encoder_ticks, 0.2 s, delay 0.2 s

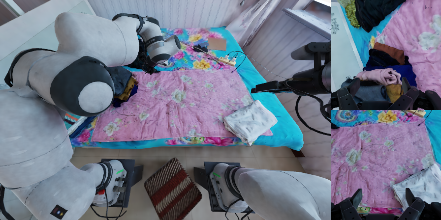R joints -1 -64 -10 -162 -5 127 -7, 350 -403 395, 49 3 -87, 1 -100 -3, 89. L joints -25 37 -2 -82 54 103 -17, 706 212 245, 28 72 -63, -39 -51 -76, 89. Camera 75 5 715, 48 3 -88, 3 -100 -2
2038,1316,1930,206,1994,3487,1967,89,1761,2465,2020,1119,2659,3217,1858,89

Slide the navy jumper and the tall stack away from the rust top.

2038,1316,1930,206,1994,3487,1967,89,1697,2659,2014,1282,2759,3168,1808,89
